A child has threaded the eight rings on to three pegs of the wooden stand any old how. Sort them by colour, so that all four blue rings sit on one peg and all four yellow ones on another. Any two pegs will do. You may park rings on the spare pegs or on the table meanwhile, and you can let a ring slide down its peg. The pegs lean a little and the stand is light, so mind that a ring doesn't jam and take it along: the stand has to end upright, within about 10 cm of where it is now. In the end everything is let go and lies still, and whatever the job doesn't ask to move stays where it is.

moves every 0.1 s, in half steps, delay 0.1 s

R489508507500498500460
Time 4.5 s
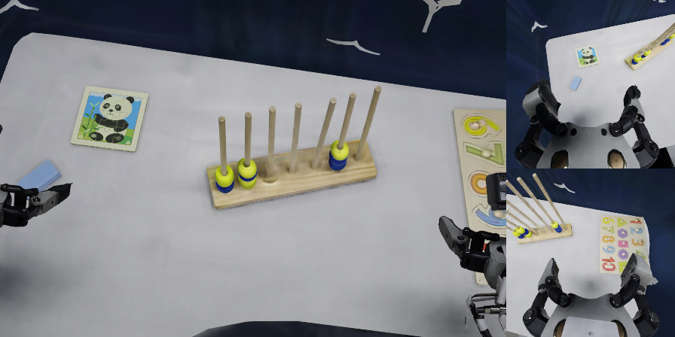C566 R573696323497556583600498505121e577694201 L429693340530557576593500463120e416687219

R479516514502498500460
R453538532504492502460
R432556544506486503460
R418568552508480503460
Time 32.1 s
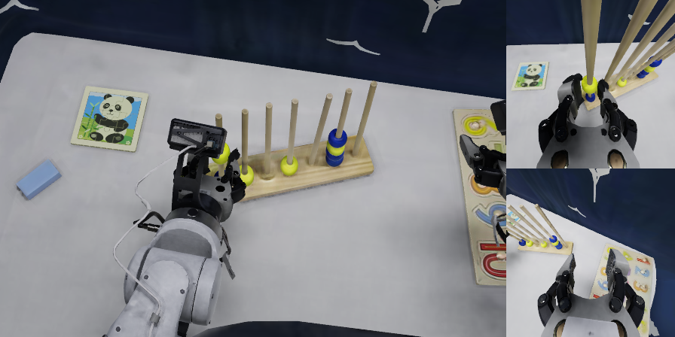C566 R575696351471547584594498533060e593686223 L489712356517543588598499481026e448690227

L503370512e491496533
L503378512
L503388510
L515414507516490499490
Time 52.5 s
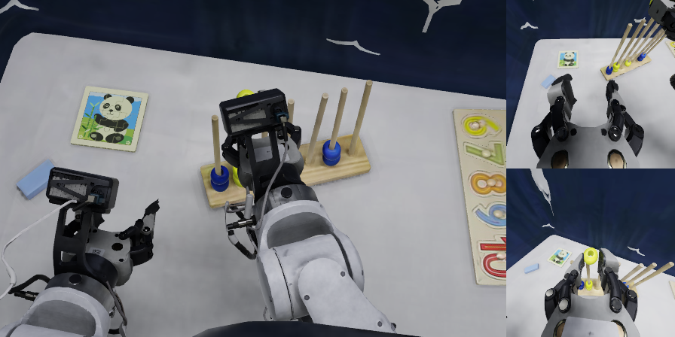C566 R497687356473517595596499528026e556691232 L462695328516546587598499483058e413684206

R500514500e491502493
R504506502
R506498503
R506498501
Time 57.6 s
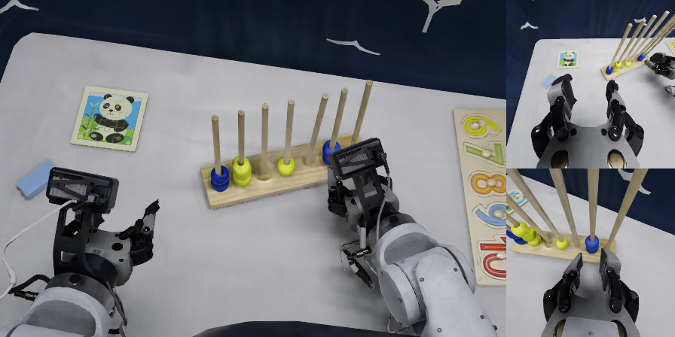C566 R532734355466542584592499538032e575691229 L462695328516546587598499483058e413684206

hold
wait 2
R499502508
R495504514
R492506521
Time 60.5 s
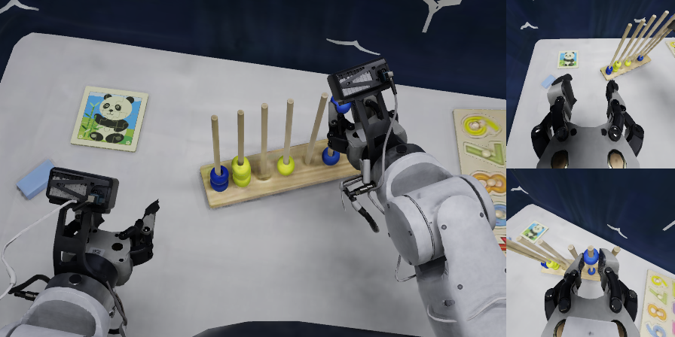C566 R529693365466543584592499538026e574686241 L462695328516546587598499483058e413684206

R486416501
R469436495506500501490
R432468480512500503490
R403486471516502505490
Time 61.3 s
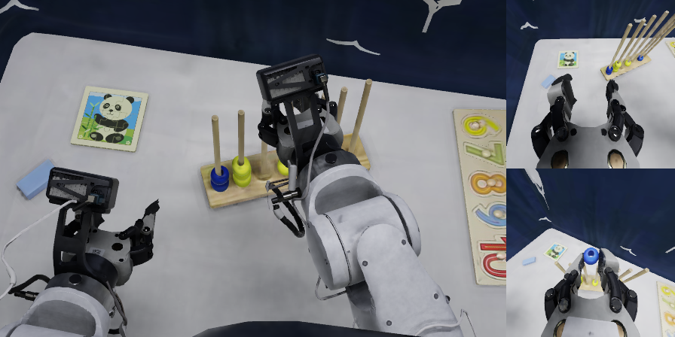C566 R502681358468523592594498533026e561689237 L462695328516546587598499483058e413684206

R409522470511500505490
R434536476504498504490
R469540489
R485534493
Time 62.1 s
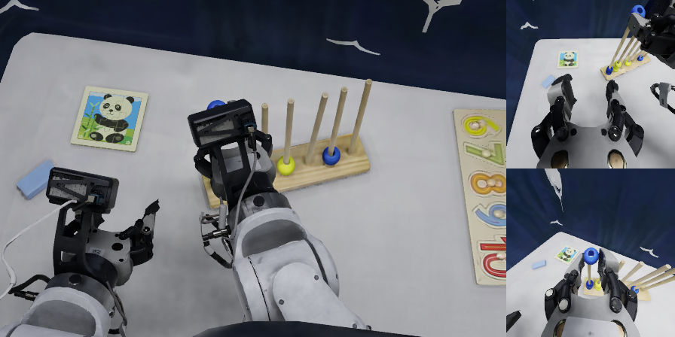C566 R488688354468517593594498533026e553690232 L462695328516546587598499483058e413684206

hold
R498502496
R495502494
R496504496
R498506500
R498508504
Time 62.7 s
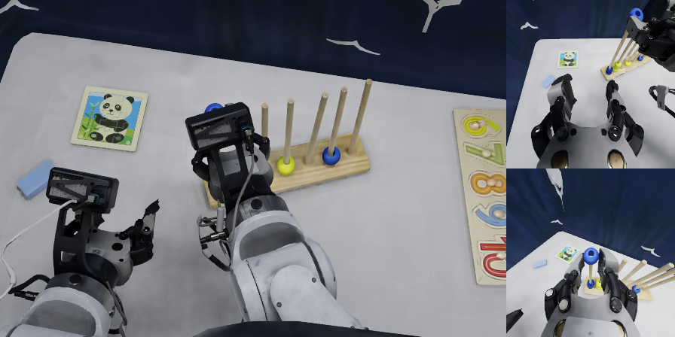C566 R487689354468517593594498533026e552690232 L462695328516546587598499483058e413684206

R499508506
R499506508
R499504508
R500508504492502497490
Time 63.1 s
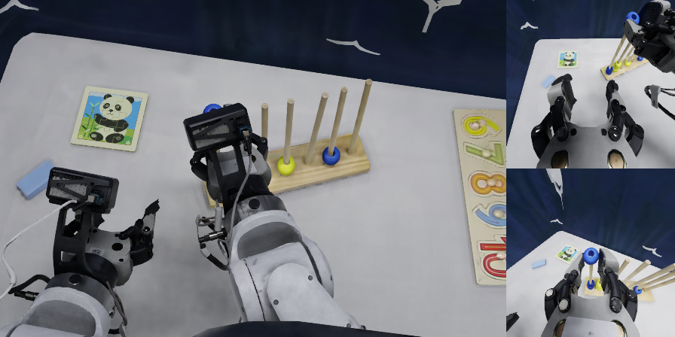C566 R486691354468519593594498533026e552690233 L462695328516546587598499483058e413684206

R502506500483502493490
R502500500488500495490
R502496502
R502496502
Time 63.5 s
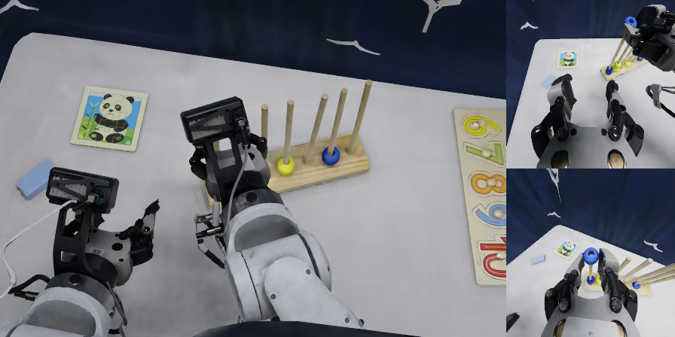C566 R487692354469526591594498533026e551690234 L462695328516546587598499483058e413684206

R502496502
R502496502
R502496502
hold
hold
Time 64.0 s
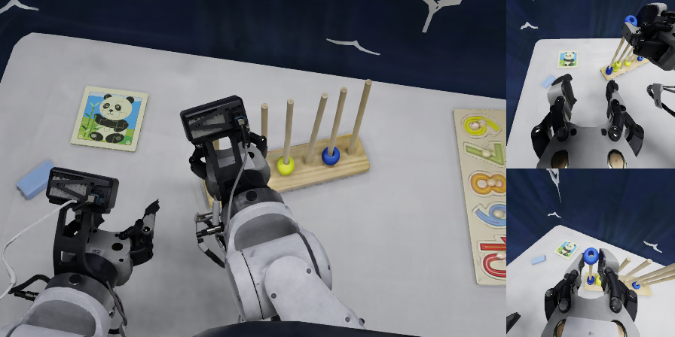C566 R487692354469528591594498533026e551689236 L462695328516546587598499483058e413684206

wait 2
R500506500488500497490
R500512500473500492490
R500504502479500494514
R498496504492500497507
R503500488
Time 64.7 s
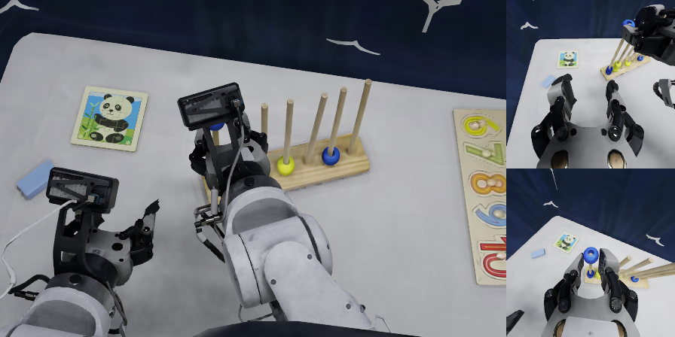C566 R487693354470539587594499533033e551688237 L462695328516546587598499483058e413684206

R509500471
R520514460
R526532457
R542566474498502496500
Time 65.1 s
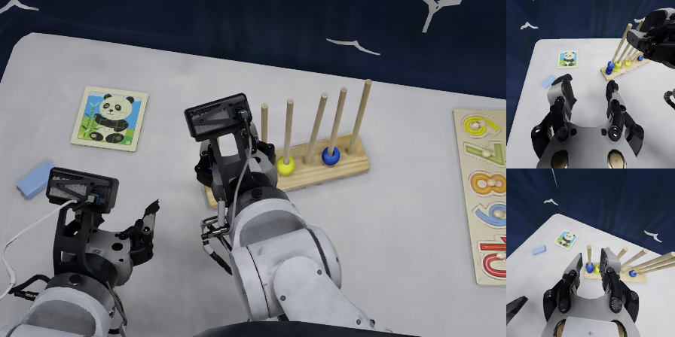C566 R492696348470539587594498533032e554690233 L462695328516546587598499483058e413684206

R551590491497504494500
R561610504495506492500
R563614510493506491500
R561614512493504491500
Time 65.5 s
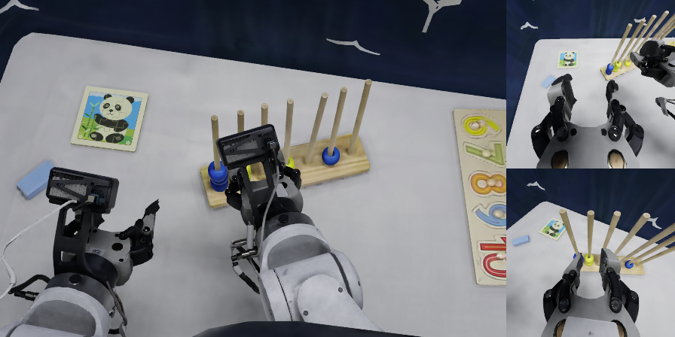C566 R501713349474542587595495531032e559692228 L462695328516546587598499483058e413684206

R560610515495504492500
R553596511495504494500
R545580508495504494500
R529550505
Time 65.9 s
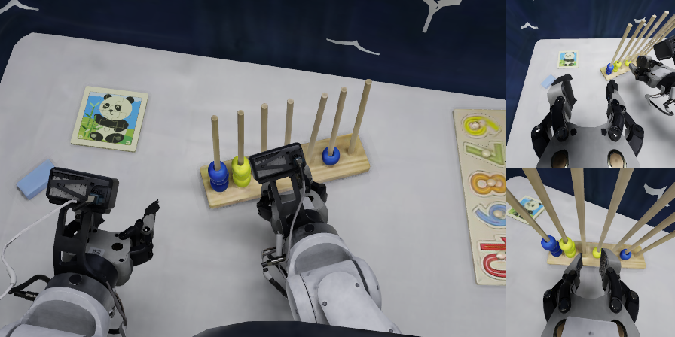C566 R512732351478545587596492528032e561692228 L462695328516546587598499483058e413684206

R518532504
R508514503
R506506501
hold
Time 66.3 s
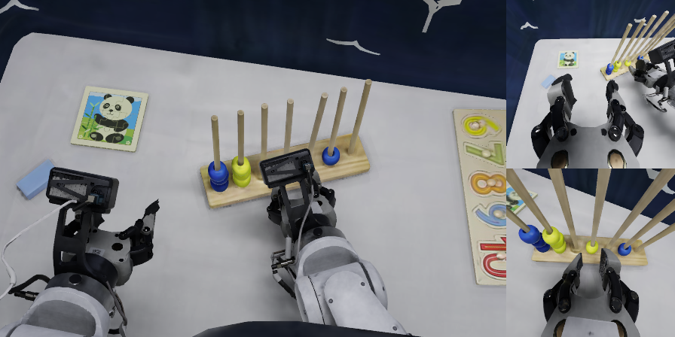C566 R513735352479545586596491528032e562692229 L462695328516546587598499483058e413684206

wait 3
R499504508
R497506516
R494508525
R493506529
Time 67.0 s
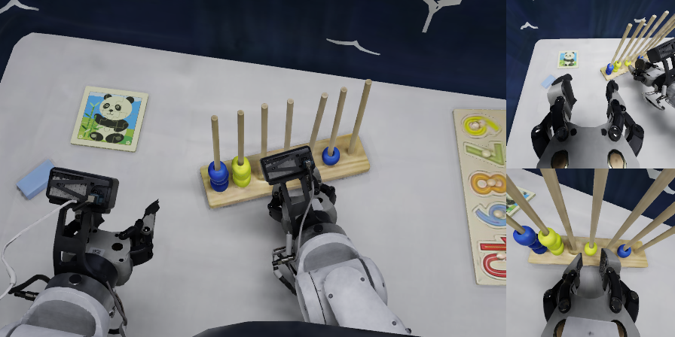C566 R513736354479545587596491528032e561691231 L462695328516546587598499483058e413684206

R492504527
R492502525
R492504519
R493504515
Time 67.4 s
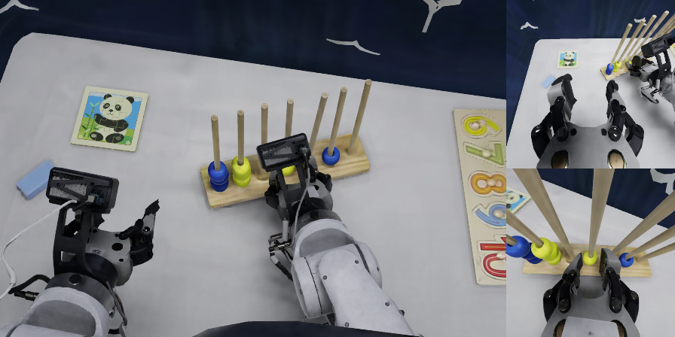C566 R512737360479545587596491528032e558689236 L462695328516546587598499483058e413684206

R495502507500500502486
R496502502500500502486
R498502500500500500491
R498502498500500500494
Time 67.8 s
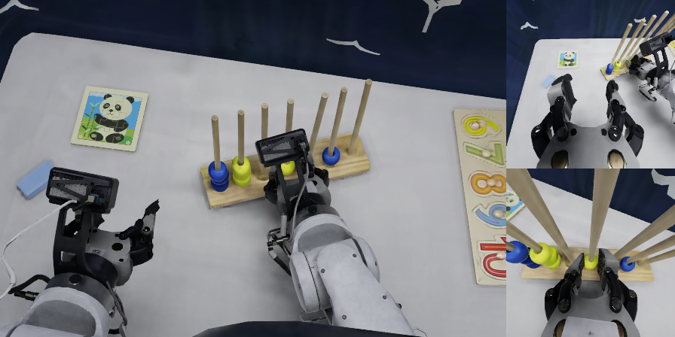C566 R512737360478545587596492528025e558689237 L462695328516546587598499483058e413684206

R498502498500500500494
R498502498500500500494
R498490500500500500504
R498478500
R498444502
R498422504
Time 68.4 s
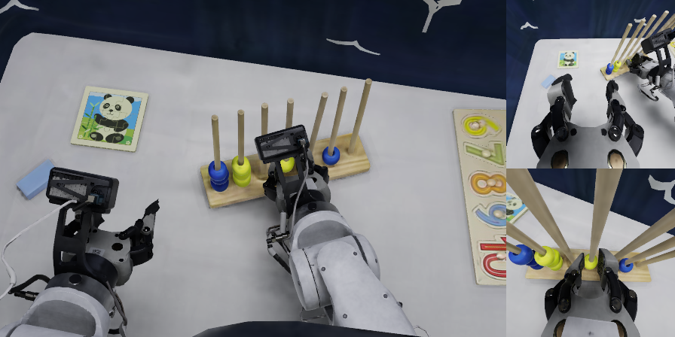C566 R512730361479545586596492528025e559689237 L462695328516546587598499483058e413684206

R497400506
R497392506
R497384508
R497384508
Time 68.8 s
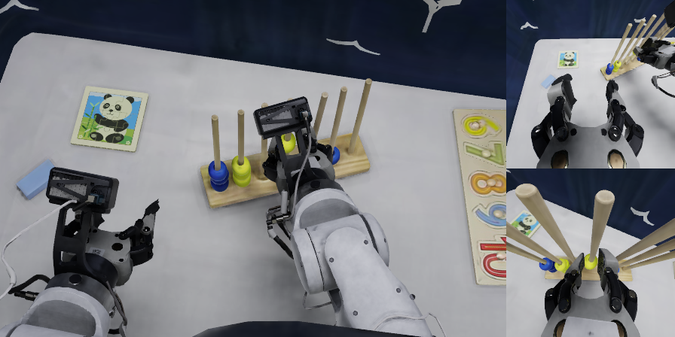C566 R511710362478546586596492528025e560688239 L462695328516546587598499483058e413684206

R499386508
R499386508
R499394508
R499402506
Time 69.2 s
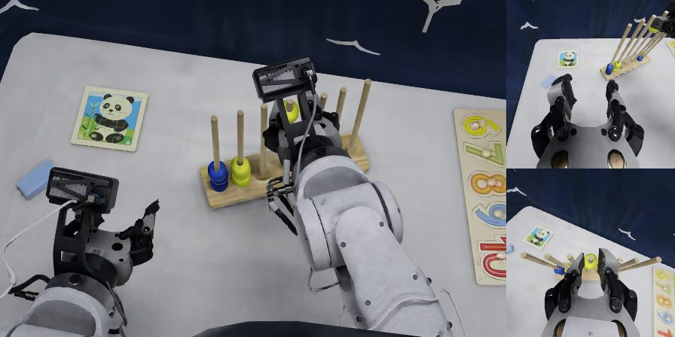C566 R511692363478546586596492528025e561686243 L462695328516546587598499483058e413684206

R486430499506500501500
R473454492510500503500
R446482477523496506500
R427494467537492509500
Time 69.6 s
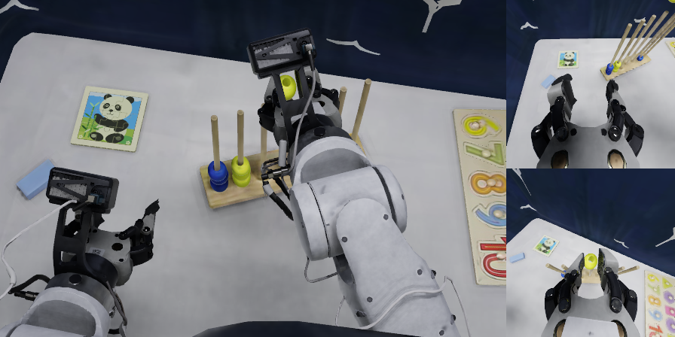C566 R505679362477532592596491528025e559686242 L462695328516546587598499483058e413684206

R428520462529492507500
R445532469516496505500
R468530483506498501500
R483530490
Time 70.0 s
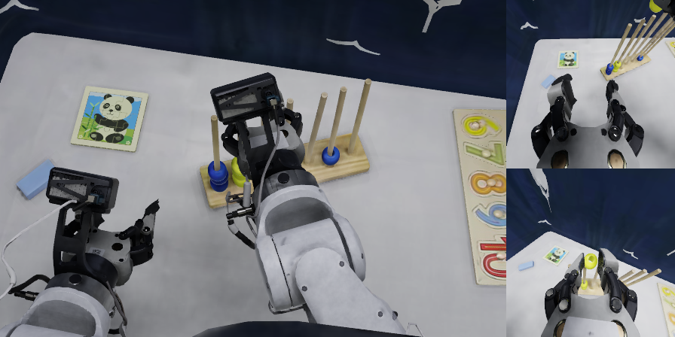C566 R496683357473521594595491529024e557689237 L462695328516546587598499483058e413684206

R494516497
R494508497
R494504497
R494502497
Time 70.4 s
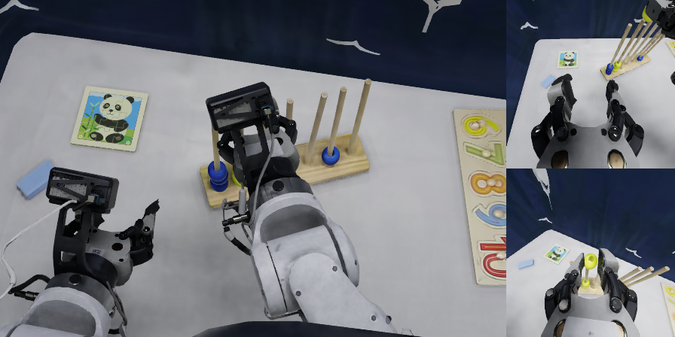C566 R496685357473521594595491529024e557689236 L462695328516546587598499483058e413684206

R496502496
R496504496
R496504496
R496504496
R496502498
R496502498
R496502498
R496502498
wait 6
R498504500
R498508500
R496510502
R497508506
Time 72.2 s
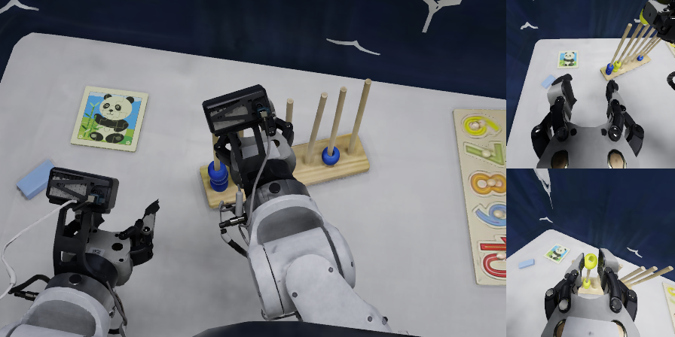C566 R495686357473521594595490529024e556689236 L462695328516546587598499483058e413684206

R497506506
R499504508
R500506504492500499500
R500508502482500496500
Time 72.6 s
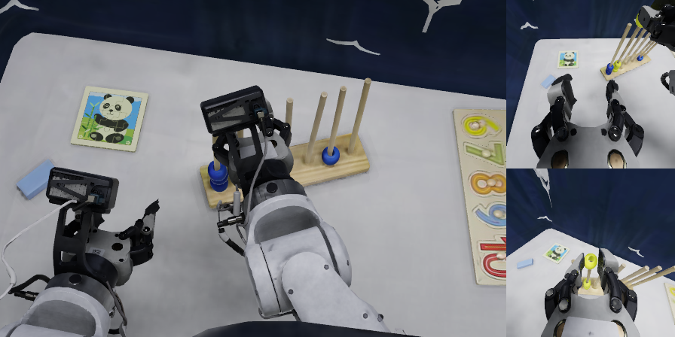C566 R495689358474525593595490530024e556689236 L462695328516546587598499483058e413684206

R500500502488500497500
R500494502
R502496502
hold
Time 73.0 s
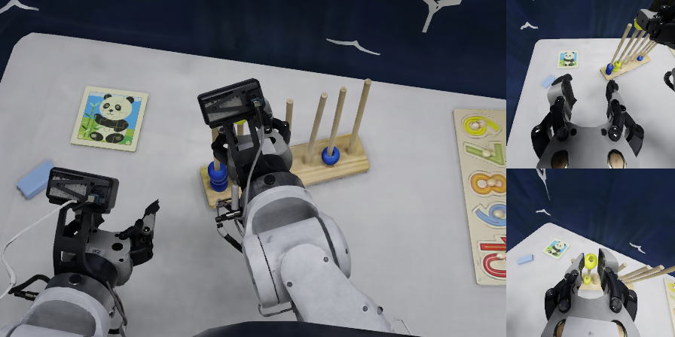C566 R494689358474529592595491530024e555688238 L462695328516546587598499483058e413684206

hold
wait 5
R500506502486500495500
R498514502473500492500
R497504506482500496514
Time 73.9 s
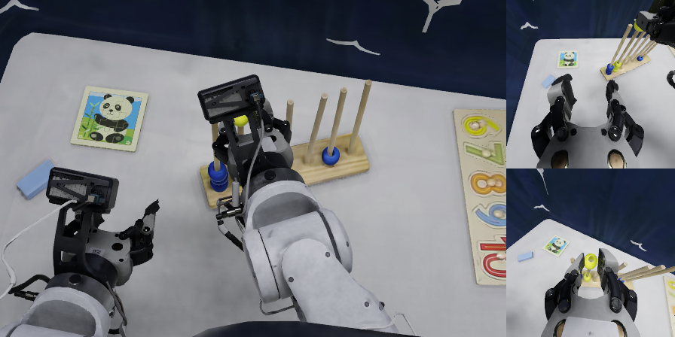C566 R495690358475540588595491531026e555687240 L462695328516546587598499483058e413684206

R498502504490500497508
R505504486496500498505
R507500471
R516512456
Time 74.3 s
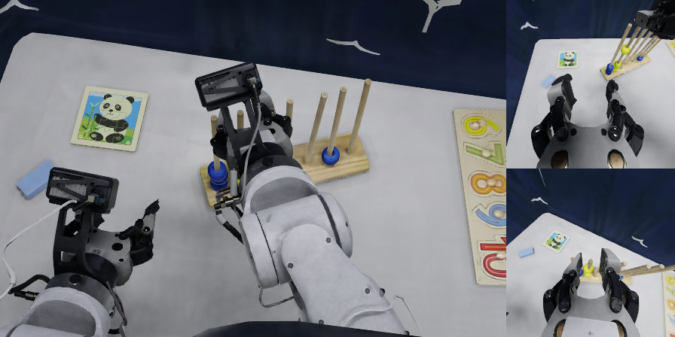C566 R496690355475542587595492531033e556687240 L462695328516546587598499483058e413684206

R522520450
R541548466498496498500
R555572483498494498500
R573594503496496498500
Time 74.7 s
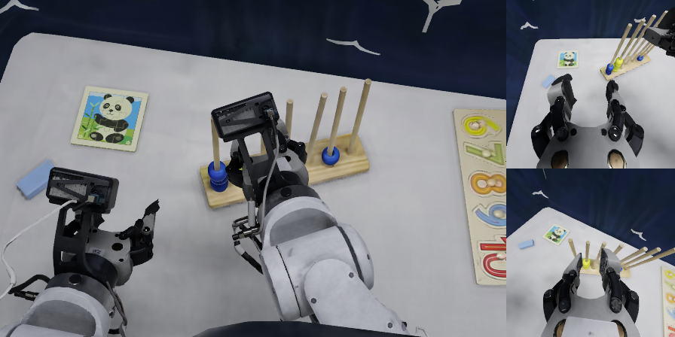C566 R504699350472542586593491535033e563690233 L462695328516546587598499483058e413684206

R576600513496494498500
R580606519496494498500
R580606519496494498500
R578606517496494498500
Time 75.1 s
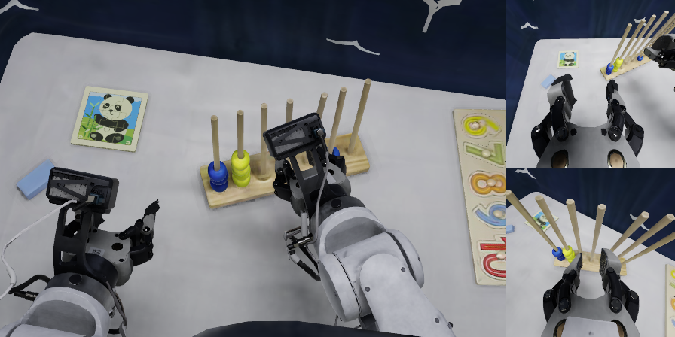C566 R516715353467543584591492540033e570691231 L462695328516546587598499483058e413684206

R576602517496494496500
R566584514
R555566513
R535544509
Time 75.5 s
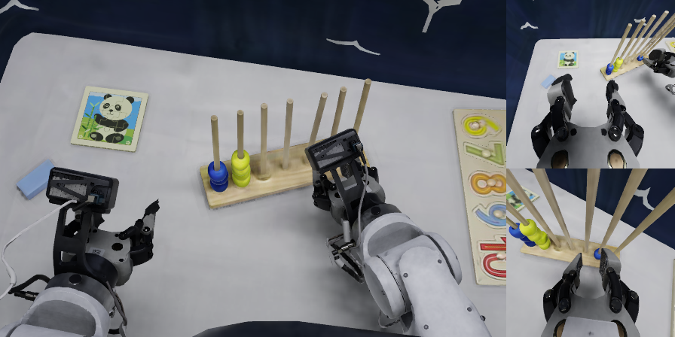C566 R529732356465545582590491543033e575690231 L462695328516546587598499483058e413684206

R525532506
R510514503
R506506501
hold
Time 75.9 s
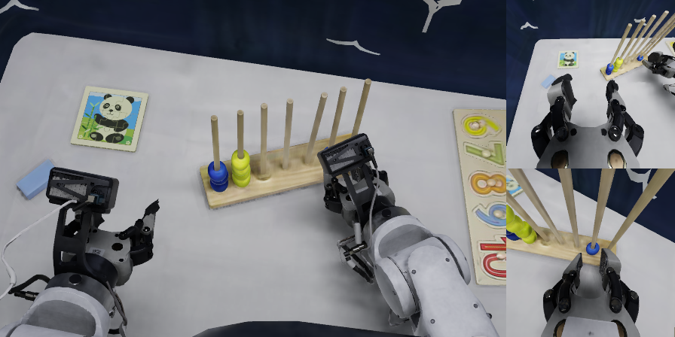C566 R531735357466545582590491542033e576690232 L462695328516546587598499483058e413684206

hold
R502504500
R502504500
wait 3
R499504506
R495506512
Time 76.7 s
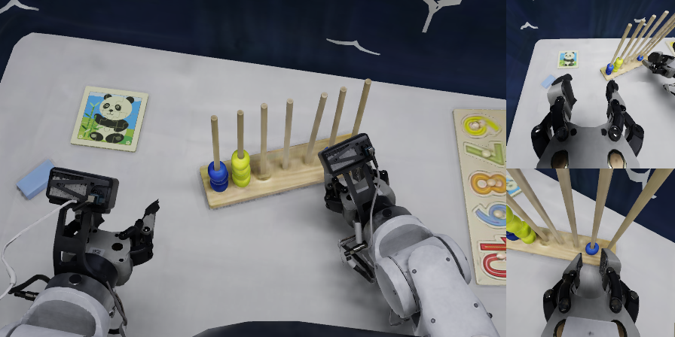C566 R532736358466545583590491542033e575689233 L462695328516546587598499483058e413684206

R490506521
R486506525
R484504526
R484504524
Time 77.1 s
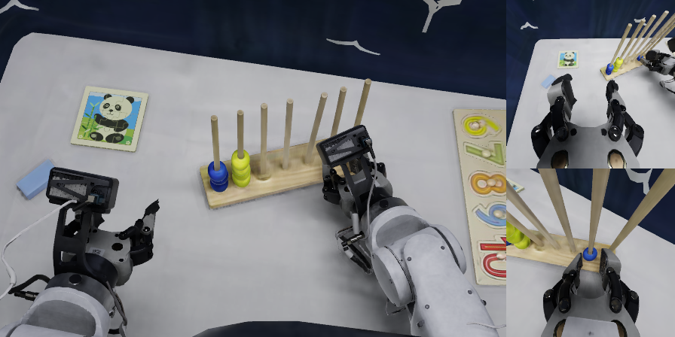C566 R530737362466545583590491542033e573688237 L462695328516546587598499483058e413684206

R488504517
R491504511
R492502505500498500485
R494502501500498500485
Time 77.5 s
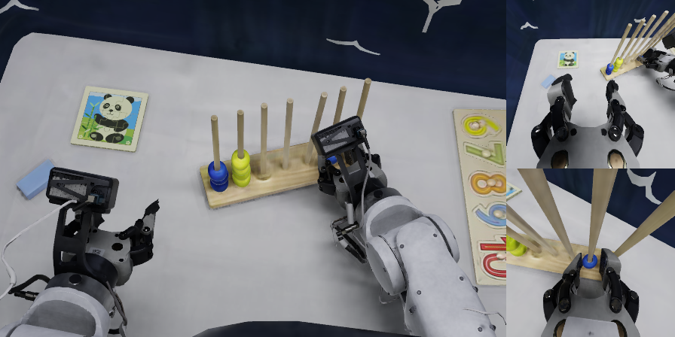C566 R529737365466545582590492542027e571687240 L462695328516546587598499483058e413684206

R496502500500498500491
R496502498500498500493
R496502498500500500493
R496502498500500500493
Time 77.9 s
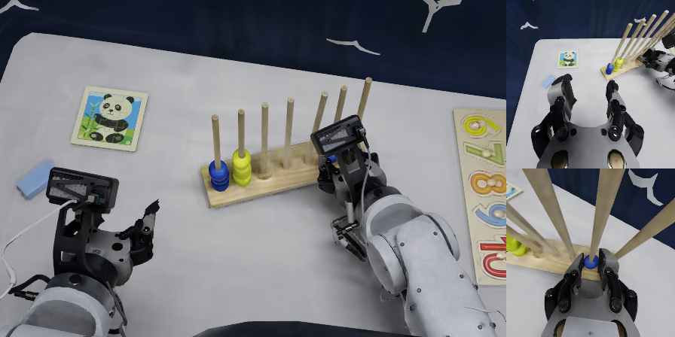C566 R529737365465545582590492543026e571686241 L462695328516546587598499483058e413684206

R496502498
R496502498
R496502498
R496502498
R496502498
R498502498
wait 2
R500488500
R500476502
R500444504
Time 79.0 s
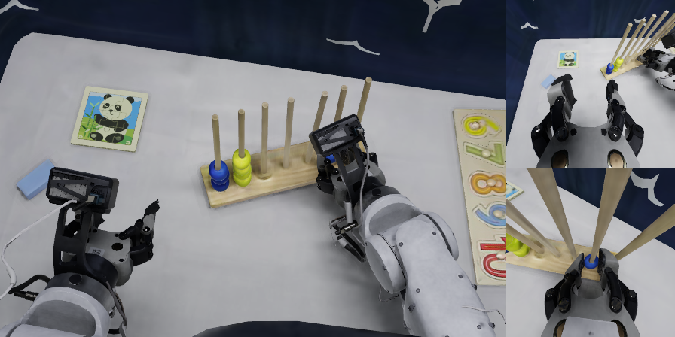C566 R528734365465545582590491543026e572686240 L462695328516546587598499483058e413684206

R503418506498500502490
R505394510499500506490
R505386512501502508504
R505380512503502506500
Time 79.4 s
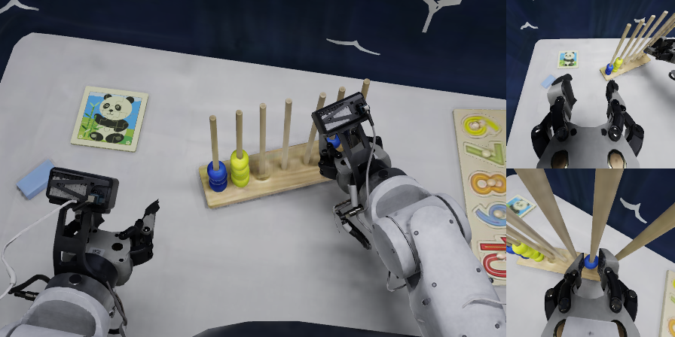C566 R528719365464546581590495543025e574686240 L462695328516546587598499483058e413684206

R505380510503500506490
R505380512
R505380512502502502504
R503388510
